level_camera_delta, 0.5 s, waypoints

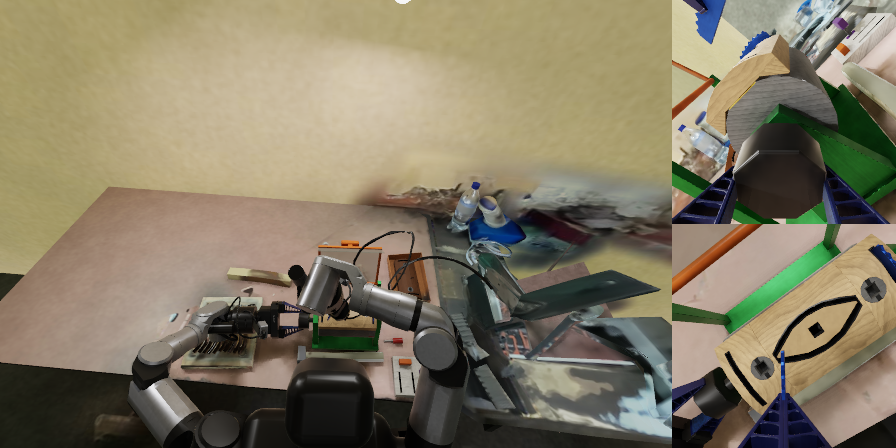R 15 848 465, 15 92 35, 82 9 -57, 2. L -85 972 497, 100 -1 -1, 0 76 -65, 54. Camera 1077, 2 71 70, 100 -3 0

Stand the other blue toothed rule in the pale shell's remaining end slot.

R476500514507457493498 L500500500500500500475
